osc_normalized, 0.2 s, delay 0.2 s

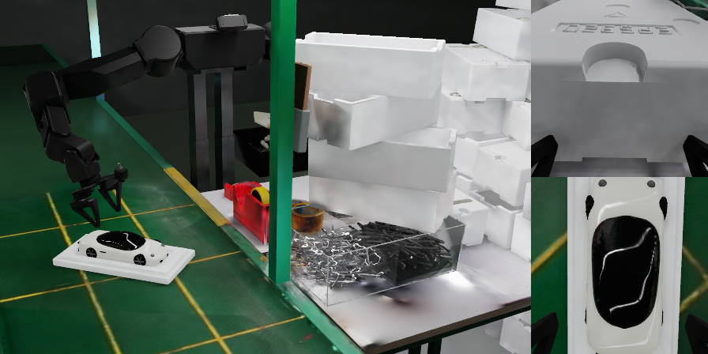R 401 -463 118, 25 28 -93, 75 -66 0, 98. L 402 372 70, 95 1 -32, 4 -100 8, 99. Camera 1963 -721 793, -86 38 -35, 41 91 0

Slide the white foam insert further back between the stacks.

[0.000, 0.000, 0.000, 0.000, 0.000, 0.000, -0.99, 0.032, 0.002, 0.002, 0.000, 0.000, 0.000, -0.97]
